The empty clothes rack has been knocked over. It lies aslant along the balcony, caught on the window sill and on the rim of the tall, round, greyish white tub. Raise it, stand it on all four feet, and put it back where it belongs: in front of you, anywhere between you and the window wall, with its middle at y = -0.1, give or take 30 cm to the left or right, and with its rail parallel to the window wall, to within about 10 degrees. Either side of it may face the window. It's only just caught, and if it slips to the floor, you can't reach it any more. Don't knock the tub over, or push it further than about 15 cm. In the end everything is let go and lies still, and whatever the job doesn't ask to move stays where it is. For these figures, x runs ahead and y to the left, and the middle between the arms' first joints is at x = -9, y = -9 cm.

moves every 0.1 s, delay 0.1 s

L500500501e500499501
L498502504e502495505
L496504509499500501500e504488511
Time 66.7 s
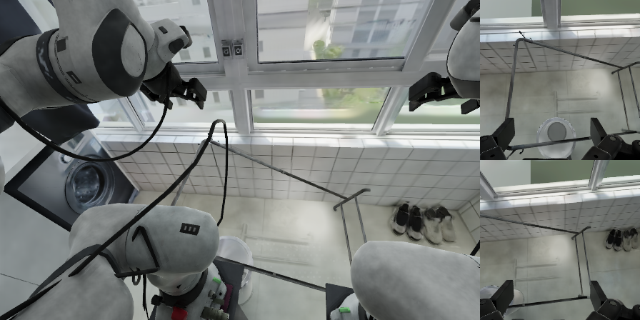C547 R594578348510587549597502477088e546535203 L454583377511589544598497481088e440533228

L492506516498499501500e506480518
L488509524497499502500e509472528
L483512532497499502500e512464538
L478516539496499503500e514458549
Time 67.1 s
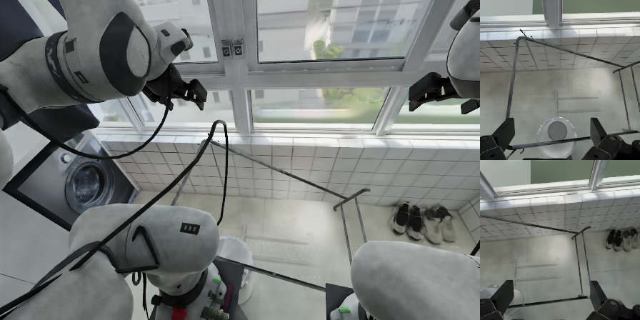C547 R594578348510587549597502477088e546535203 L453585379510590542598498482088e441529232

L474521544495499503500e514454559
L470527548494499503500e513453570
L467534552493499503500e512454580
L463542554492499503500e510457589
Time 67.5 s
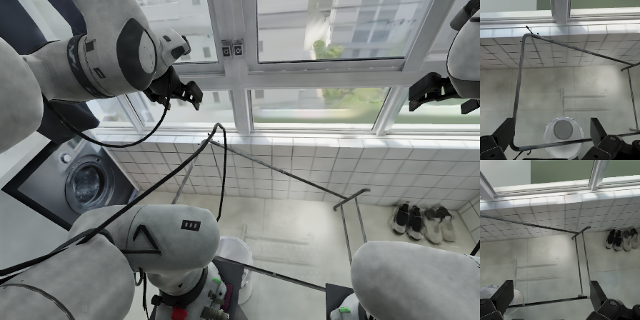C547 R594578348510587549597502477088e546535203 L445594391505592539599501484088e445518248

L458550555491499503500e507462598
L454559555491498503500e504469606
L450568553491498503500e500478611
L446577550491499504500e495488615
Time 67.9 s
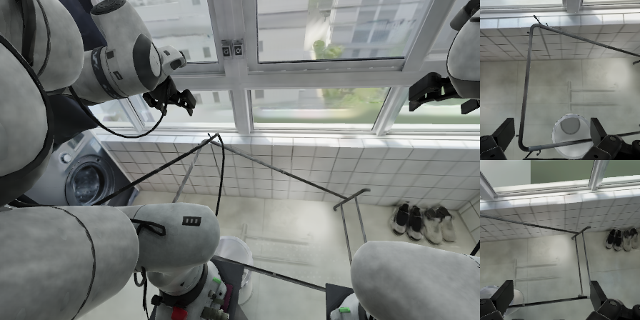C547 R594578348510587549597502477088e546535203 L435607402502595532599503486088e447509269

L443585544491499504500e490499617
L441593538490499504500e486510617
L440599530490499504500e481521615
L440604522490500504500e477532610
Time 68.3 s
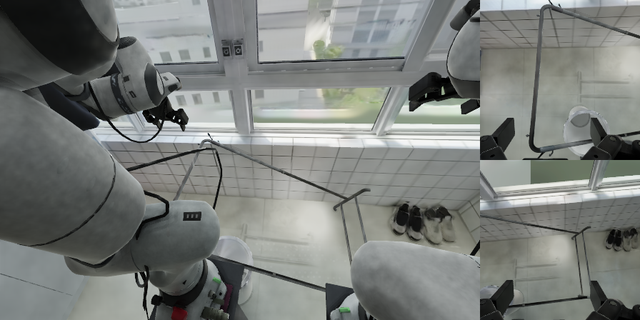C547 R594578348510587549597502477088e546535203 L418632412497597523599506488088e445508299

L441609513491500504500e473543604
L442611504491501503500e471551597
L445612494491501503500e469559588
L448610486491502503500e468565578
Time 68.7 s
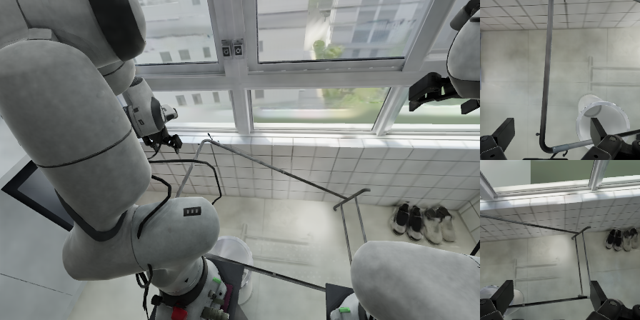C547 R594578348510587549597502477088e546535203 L400668411493599511599508488088e436520331

L453607479492502503500e468568568
L458602473493502503500e469570558
L463596469493502503500e471570549
L468589466493503502500e473568540
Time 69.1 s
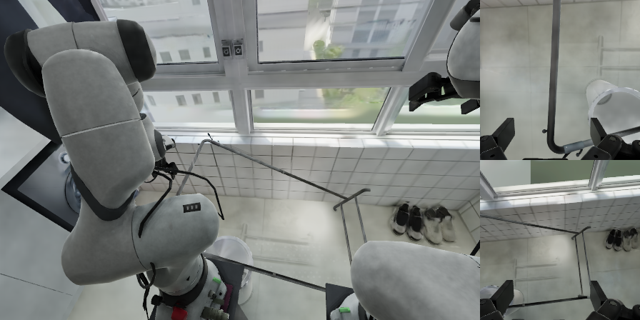C547 R594578348510587549597502477088e546535203 L388700400490600502599510486088e428538349

L473580466494503502500e476564531
L477571468495503502500e479559524
L482560470496503501500e482552518
L485549475497503501500e485543512
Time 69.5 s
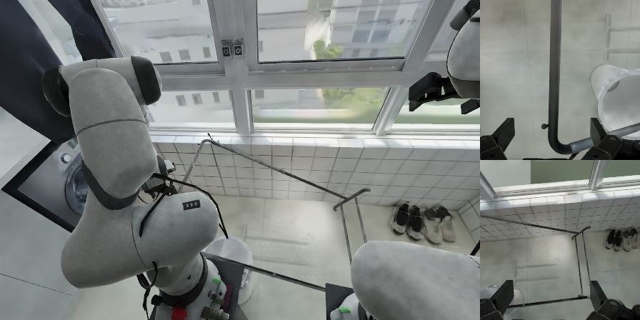C547 R594578348510587549597502477088e546535203 L382720389489599495598510484088e422554357

L488536482498502501500e489533508
L491523490e492522505
L493512498e495512502
L495504503
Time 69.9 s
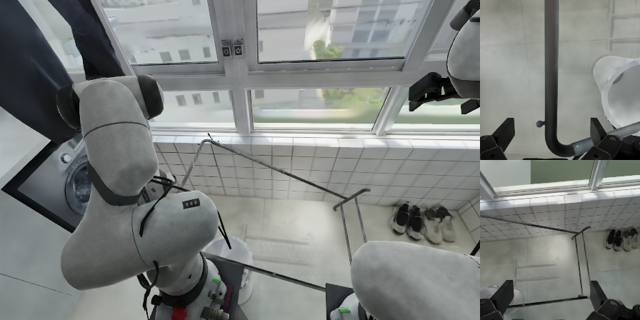C547 R594578348510587549597502477088e546535203 L380731381489599492598510483088e418564360

L495500504
L496498504
L496499503
L497499502
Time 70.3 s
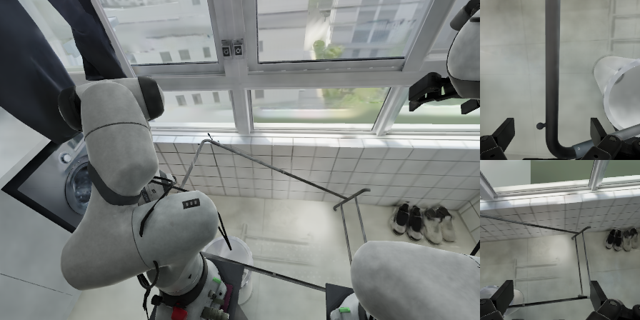C547 R594578348510587549597502477088e546535203 L380732382488599493598510483088e418565360

L497499501
L498499500
hold
hold
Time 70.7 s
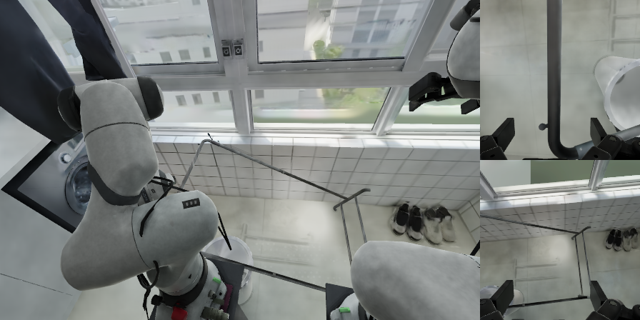C547 R594578348510587549597502477088e546535203 L379732382488599493598511482088e418565360

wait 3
R495502504 L499514500
R490504508 L496529499
R488505510499500501500 L495536499
R479510519499500502500 L494544498
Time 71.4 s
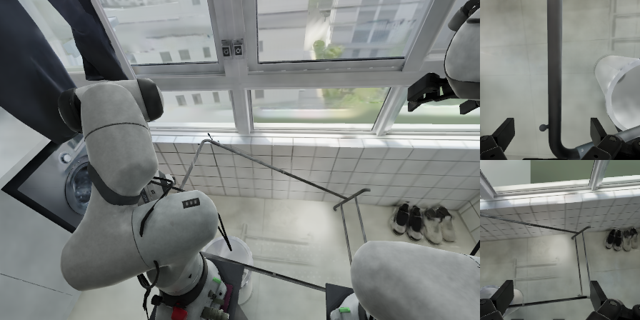C547 R593578348510587548597501477088e547535203 L378734382488599493598511482088e417567360

R471513526498500503500 L495548499501501499500
R471514528498500502500 L496543501
R468515530498500502500 L497537503501500499478
R467516532498500503500 L498530504501500500478
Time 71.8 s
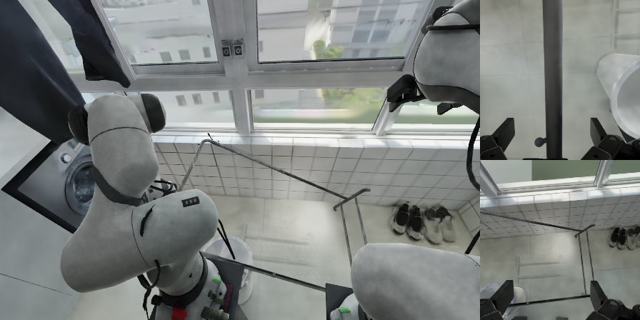C547 R586582353508588547598502478088e549531206 L376745380488599492598510481087e414577361

R464516534497500503500 L499526505501500500481
R472512528498500503500 L501519505501500500490
R472511529497500503500 L501515504
R470510531498500504500 L502512503
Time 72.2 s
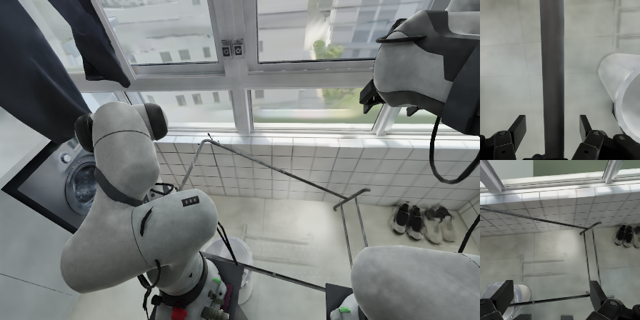C547 R577587360507589544598503479088e551525213 L375751380488599492597511480066e413584362

R465511535497500504500 L502511502
R471509530498500503500 L502509502
R470511531497500503500 L502508501501499499460
R469512532497500503500 L502506501501499499460
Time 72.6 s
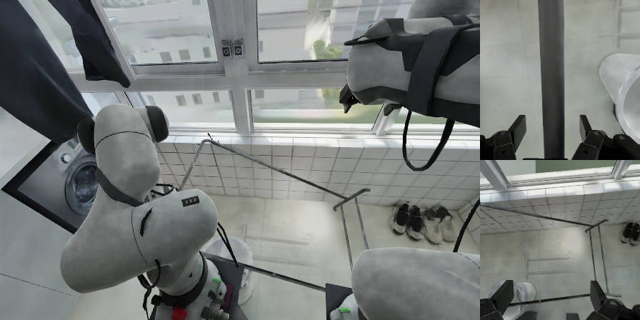C547 R567592368504591542598505480088e553518222 L375753380487599493597511480063e413586362

R464513535497500504500 L502505501501499499460
R470510530498500503500 L503505501501499499460
R469511531498500504500 L504504502501499499460
R467512532497500504500 L504504501501499499464
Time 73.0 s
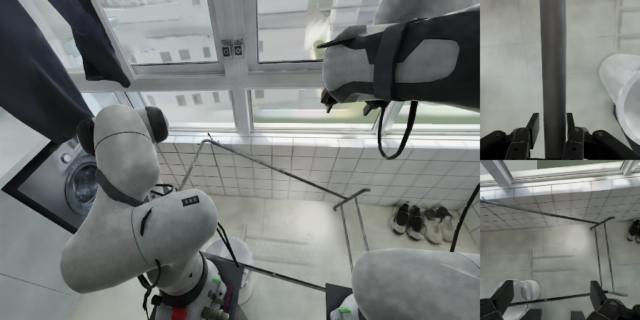C547 R560595374502592540598506480088e554514230 L375754380488599493598511481031e413586361

R463514534497500504500 L502503501501500500473
R469511530498500504500 L498501500501500500476
R468513531497500504500 L498501500501500500476
R467514532497500504500 L498501500501500500476
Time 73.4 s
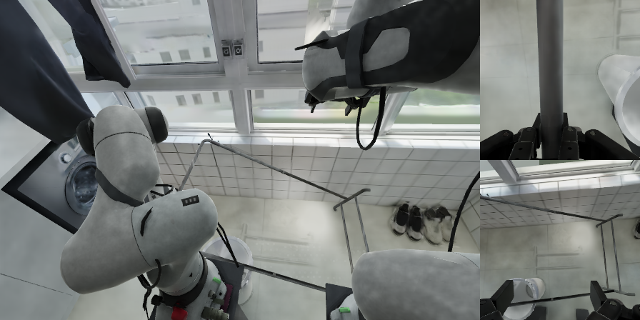C547 R551600380500593537598507481088e555510241 L375754380488599493598510481024e413587361

R463515535497500504500
R468512530498500504500
R467514531497500504500
R466515531497501505500
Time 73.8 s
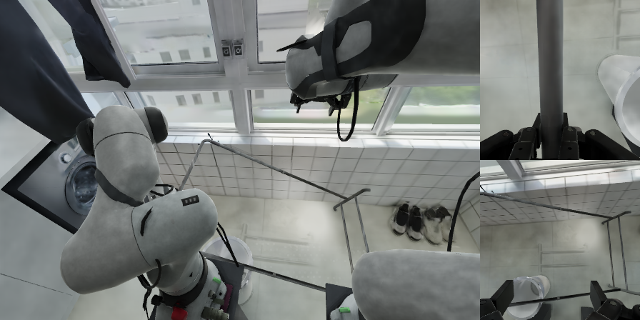C547 R543604387498594534598509482088e555507252 L375754380488599493598510481024e413587361

R462517534497500505500
R468514529497500504500
R468515530497500504500 L502496500
R467516532497500504500 L505492499
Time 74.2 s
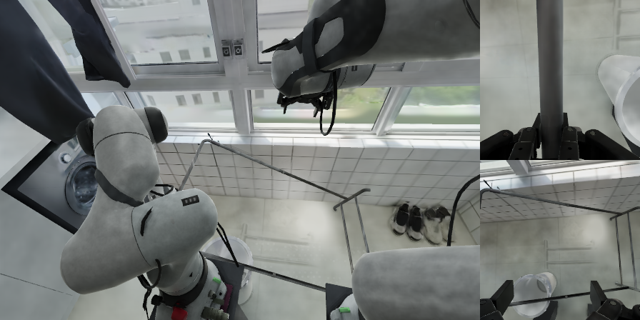C547 R533610394494595530598512482088e555506265 L375754380488599493598510481024e413587361

R464517534497500504500 L508488499
R470514529498500503500 L509488498
R469516530497500502500 L516479497
R468517531497500502500 L523470497
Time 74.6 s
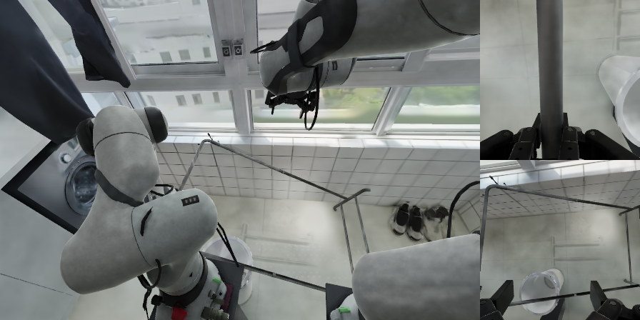C547 R524615401490596527597515482088e555507276 L376754380488599494598511481024e413586361

R465519533497500503500 L529461497
R471516529497500503500 L529462497
R470518529497499503500 L535455496498499500490
R469519530496499503500 L540450495
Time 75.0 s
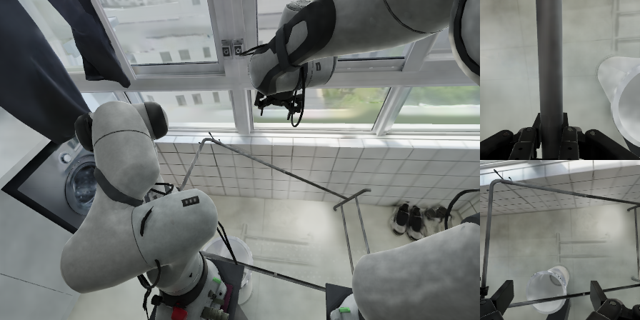C547 R516620406487596524597517482088e556509286 L379750380487599495597511480024e414582362

R465521532496499503500 L545445494
R471517527496500502500 L540451494
R471519527496500502500 L542450494
R470520527495500502500 L544450493
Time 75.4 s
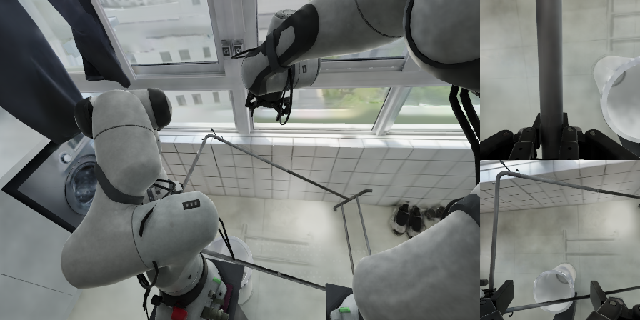C547 R507626413484596521597520483088e555514298 L386741379487599495597512480024e420573363

R467522528494499503500 L547448492
R473518523495499502500 L541454493
R472521524494499502500 L544453493498498500490
R471523524494499503500 L545452493
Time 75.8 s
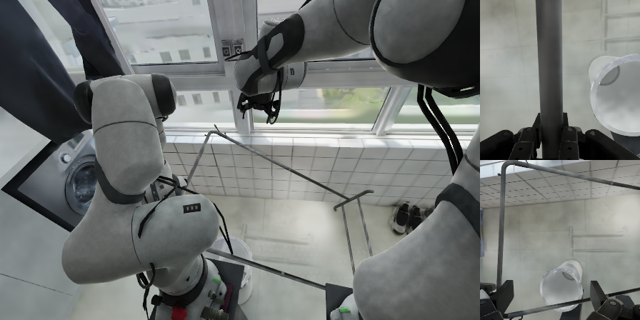C547 R498633419480597516596523484088e554520309 L395730378487599494597512480024e428562363

R467525525493499503500 L549450492
R473520522494499502500 L543456493
R474521521494499503500 L545455492
R475521520494499503500 L547454492
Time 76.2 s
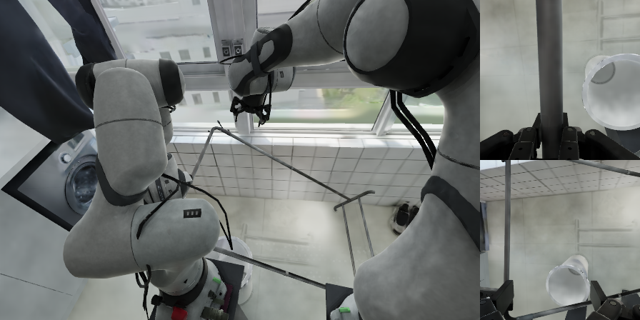C547 R490640424476596510595526484088e552528319 L403722377486599494597513480024e436553361

R475522519494499503500 L551452492
R479517516495499502500 L545458492
R480516514495499503500 L547457492499498499490
R481515513495499503500 L549457492
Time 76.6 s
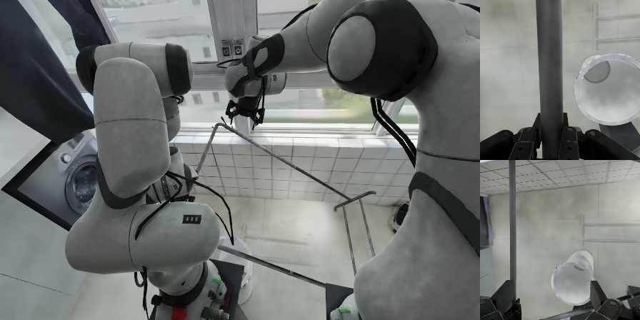C547 R485646427473596506595528484088e551535325 L410714376485599494597513480024e443546358

R482516512495499503500 L553455491
R485512510496499503500 L547460492
R486512508496499503500 L549459492
R486511507496499503500 L551459491498498499490
